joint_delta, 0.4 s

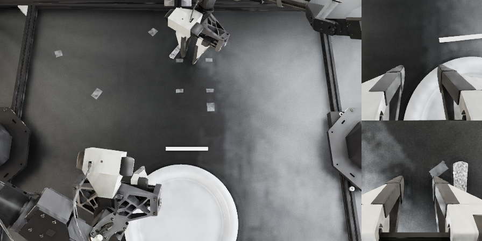R joints -42 42 -16 31 73 -108, 250 -26 19, -45 24 -86, 57 82 -6, 28. L joints -32 13 15 39 80 -128, -67 97 145, 63 -16 -76, -13 -99 10, 33. Camera -165 9 796, 29 -1 -96, 0 -100 1

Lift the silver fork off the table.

R546469427320525629501 L686350611340377470505
